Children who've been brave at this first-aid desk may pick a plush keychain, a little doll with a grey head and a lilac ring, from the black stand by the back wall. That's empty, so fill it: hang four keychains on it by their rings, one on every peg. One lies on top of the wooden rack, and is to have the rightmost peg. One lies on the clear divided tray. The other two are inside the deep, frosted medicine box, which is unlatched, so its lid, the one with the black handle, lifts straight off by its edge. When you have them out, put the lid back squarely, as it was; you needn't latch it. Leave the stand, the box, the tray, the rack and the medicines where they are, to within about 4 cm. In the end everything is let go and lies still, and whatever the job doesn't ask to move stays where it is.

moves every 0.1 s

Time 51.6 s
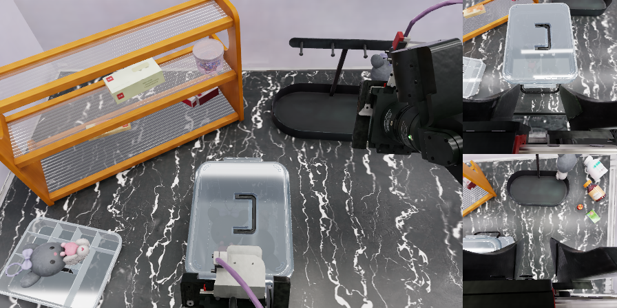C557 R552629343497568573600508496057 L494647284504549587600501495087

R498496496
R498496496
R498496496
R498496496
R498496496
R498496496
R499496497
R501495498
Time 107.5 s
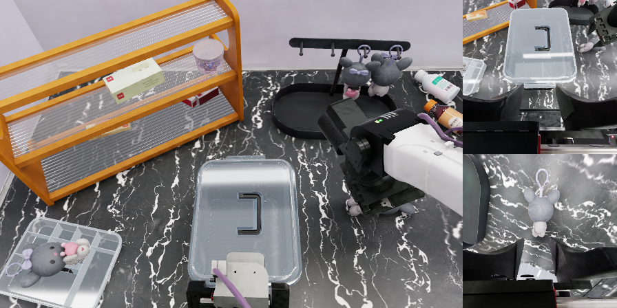C557 R555664330544586528530515406056 L496641281506546589600497495069

R508528501497500499500 L493502507503500504490
R506522502 L494501506503500503490
R505520501 L494501506503500503490
R505517501498499500500 L495500506503500503490
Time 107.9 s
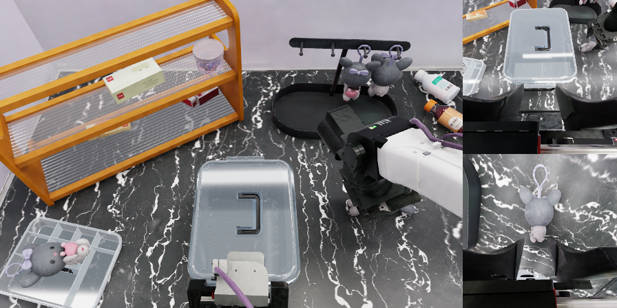C557 R556669330544586526530514405056 L496643282506546589600497495069

R506517501 L494500506503500503490
R506515499 L494498505503500503490
R506515498 L494497504503500503490
R505514498497499500500 L494496504503500503490
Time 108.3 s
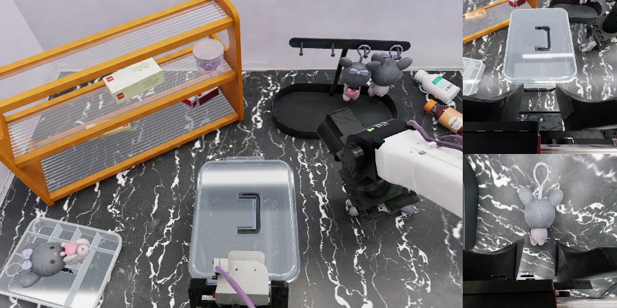C557 R557671331545586526530513405056 L496643282506546589600497495069

R505516499497499500500 L494496504503500503490
R505516498497499500500 L494496504503500503490
R505513498 L493496503503500503490
R504510497 L493496503503500503490
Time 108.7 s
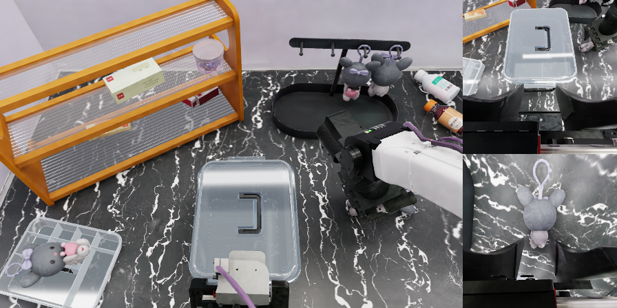C557 R557674331545586525530512405056 L496643282506546589600497495069

R504508497 L493496503503500503490
R504508497 L493496504503500503490
R505508496 L493496503503500503490
R505508496 L493496503503500503490
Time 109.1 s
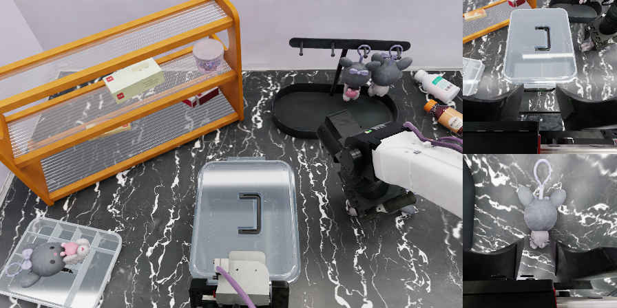C557 R557674331545586526530513405056 L496644282506546589600497495069

R505508496497499500460 L493495503503500503490
R505508496497499500460 L493495503503500503490
R504508495497499500460 L493495503503500503490
R504507495497499500470 L493495503503500503490
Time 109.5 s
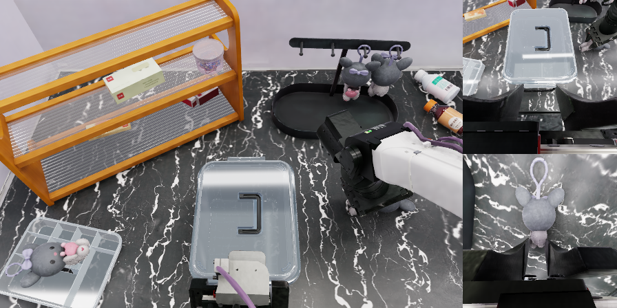C557 R557674332545586526530513405032 L496644282506546589600497495069

R505507496497500500470 L493495504503500503490
R505507496497500500470 L493495503503500503490
R504507496 L494495503503499502490
R504507496 L495494503
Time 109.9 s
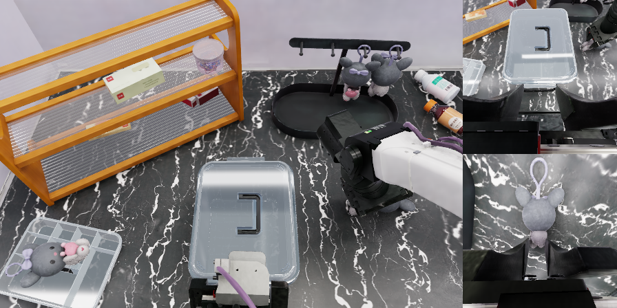C557 R557674332545586525530513405032 L496644282506546589600498495069

R504507496 L496494503
R504507497 L496494503
R504507497 L497494503
R504507497 L497494503
R504507496 L497494503
R504507496 L497494503
R504507496 L497494503
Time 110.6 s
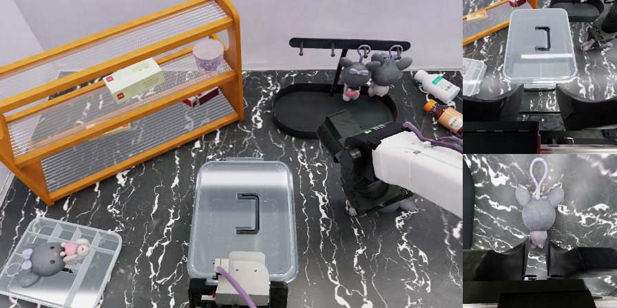C557 R557674332545586525530512405032 L495644283505546589600499495069

R504507496 L497494503
R504507496 L498494503
R504507495 L499495502
R504507495 L500496502
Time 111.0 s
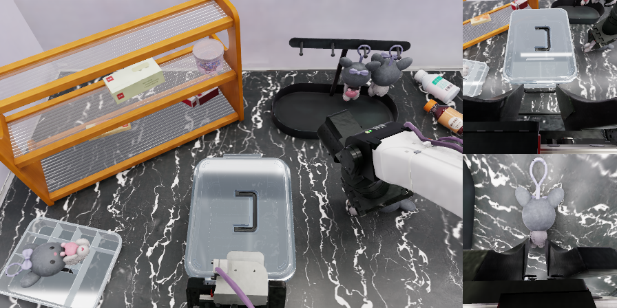C557 R557674332545586525530512405032 L494643283504544590600501495069

R503506495 L501497501
R503507495 L501498501
R503506495 L501498501
R503507495 L501498501
R503506495 L501498501
R503507495 L501498500
R503507495 L501498500
R503506495 L501498500
R503506495 L501498500
R503507495 L501498500
R503506495 L501498500
R503506495 L501498500
R503492495 L501500501
R503477495 L501503502
